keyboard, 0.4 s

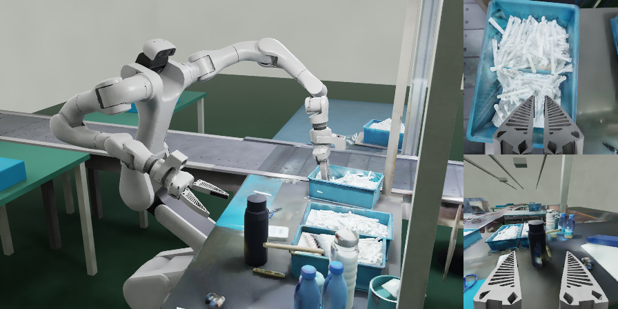R -49 647 1307, 84 37 -40, -44 4 -90, 119. L 396 770 1755, 16 98 -7, -38 0 -92, 24. Base. Camera 824, 0 34 94, 100 0 0

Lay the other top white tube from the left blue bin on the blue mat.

L> f1 x14
